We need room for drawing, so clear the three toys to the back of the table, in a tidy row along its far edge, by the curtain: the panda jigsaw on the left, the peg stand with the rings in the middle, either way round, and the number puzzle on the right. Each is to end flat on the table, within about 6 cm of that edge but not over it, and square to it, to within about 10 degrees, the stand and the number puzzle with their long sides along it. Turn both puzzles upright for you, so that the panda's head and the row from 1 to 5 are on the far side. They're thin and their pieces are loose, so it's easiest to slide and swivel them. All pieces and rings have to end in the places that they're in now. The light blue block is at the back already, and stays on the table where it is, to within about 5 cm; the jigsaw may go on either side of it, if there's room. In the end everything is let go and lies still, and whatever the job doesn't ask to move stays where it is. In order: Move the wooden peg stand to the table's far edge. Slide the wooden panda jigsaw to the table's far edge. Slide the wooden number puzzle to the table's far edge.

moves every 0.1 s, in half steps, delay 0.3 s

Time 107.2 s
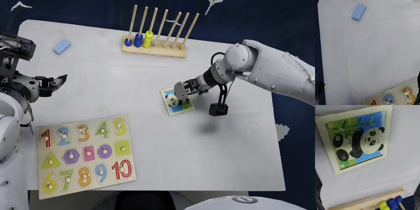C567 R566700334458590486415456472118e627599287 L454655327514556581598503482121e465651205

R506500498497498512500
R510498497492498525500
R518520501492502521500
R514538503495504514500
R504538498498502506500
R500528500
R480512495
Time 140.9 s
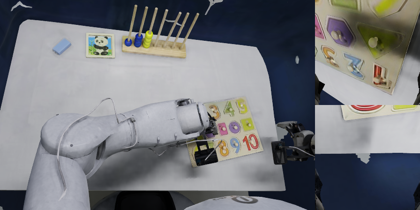C567 R651691294494596529481471594118e682589215 L578709302544589509413545482121e481624269

L510500503500498496500
L517496507501494492500
L527496510500496494500
L533498509
L537498509
L535498511e539486511
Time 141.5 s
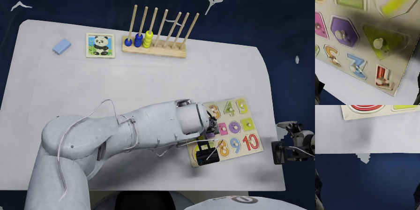C567 R651691294494596529481471594118e682589215 L580709303546588510414548480121e483624269

L535496511e541484511
L533498513
L535498511502502500500
L535498509
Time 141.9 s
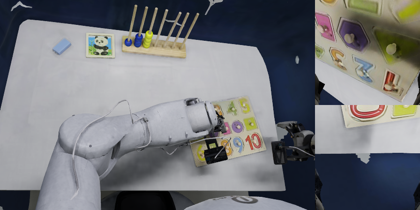C567 R651691294494596529481471594118e682589215 L588709304547588510415548480121e491623269

L535498511
L535498511
L533498509504502500500
L532500506506502502500
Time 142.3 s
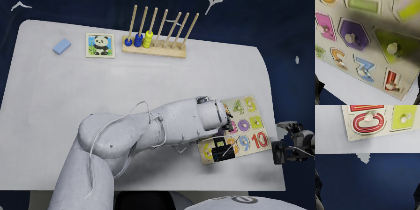C567 R651691294494596529481471594118e682589215 L594709306547588510414548481121e497622270

L514496503
L496490498
L478470498
L474448498
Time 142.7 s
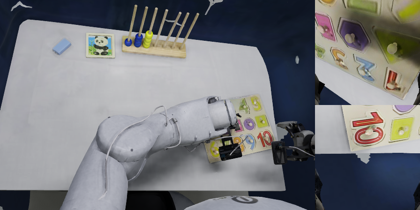C567 R651691294494596529481471594118e682589215 L600709307546588512414548482121e504621269

L458450501500494500500
L442464500500488500500
L436472499500486502500e429486511
L436476495498486502500e435480511
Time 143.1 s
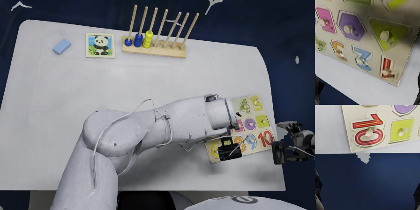C567 R651691294494596529481471594118e682589215 L595703306545588512414547482121e497620271

L430476501500488504500
L428478499500488504500
L434478499500486502500
L434482497498486502500e442478498
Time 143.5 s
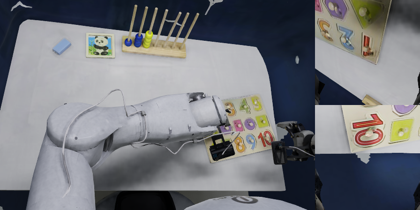C567 R651691294494596529481471594118e682589215 L582697306542589516415545472121e483618272

L432484497498484502500e444468502
R490502499 L428484503500486504500
R480506498 L428486499498486504500
R470508498 L430484501498486504500
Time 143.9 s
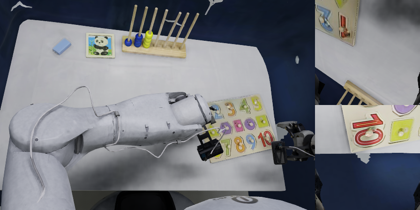C567 R651691294494596529481471594118e682589215 L568694305538590519418543462121e470617271

R470508498 L432484499498486502500e448464492
R470508498 L430486499498484502500e450456494
R470508498 L426486502502486506500
R468508496 L428488501500486504500
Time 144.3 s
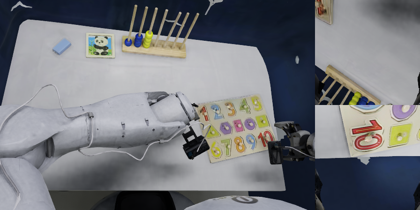C567 R648692294494595529482470594118e682589217 L553691305534592521421540453121e459613268

R468508496 L430488499498486504500
R470508496 L428486501498484504500e457454485
R470508498 L430484501498484502500e459448485
R470508498 L423486504500486504500
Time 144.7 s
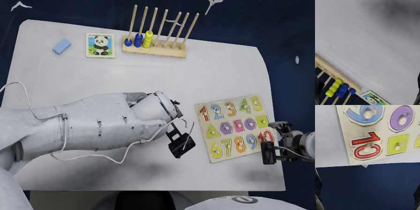C567 R642693294494595529482470594118e682591220 L536689305528593523426536443121e447606264

R470508496 L426488502498486504500
R470508496 L428488499498484504500
R470508496 L428488501498484504500e464464471
R470508498 L430486501498486502500e466462471
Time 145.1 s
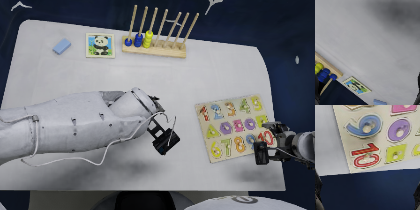C567 R637695294494595529482470594118e682592223 L523687305525594524432534436121e440599260

R470510496 L428486501498486502500
R470510496 L428488499498484502500
R472510496 L428488499496484502500
R472512496 L428488499496484502500
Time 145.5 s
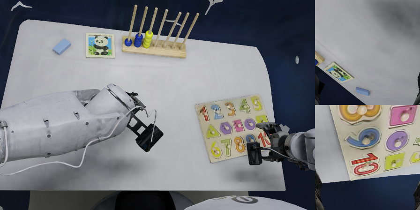C567 R632696294494595529482470594118e681594227 L509684304520595524438531428121e432594253

R472514496 L428488501498484502500
R474514494 L434488499498486502500e480472468
R484510497 L458492499498492502500e489476483
R490510497 L466492501498494502500
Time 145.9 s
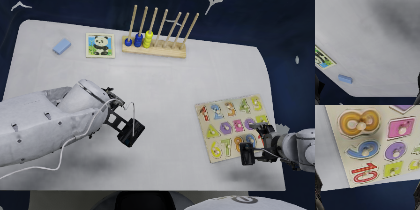C567 R627698294494595529482470594118e680596231 L494682304516596524447529420121e426590245

R492510497 L466494499498492502500
R490510497 L464494501500492502500
R492510497 L472496502500494500500
R494508498e498512498 L478496500498494500500
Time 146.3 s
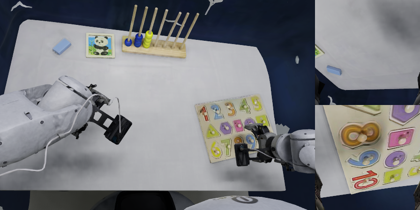C567 R624700293494595529481470594118e679597234 L485681303513596523452527417121e424586240

R496506498e498510496 L480496500e498484498
R496508496 L484496503e500482500
R498506498 L484496503500496500500
R498504502 L484496503
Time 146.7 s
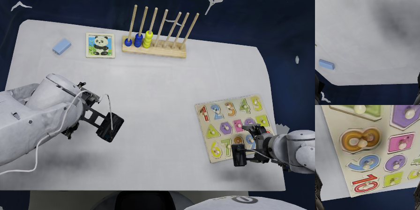C567 R623701293494595529481470594118e679599235 L480680303512597523455526414121e422585237

R496504502 L484498503
R496504500 L490498501500498502500
L494498502
hold
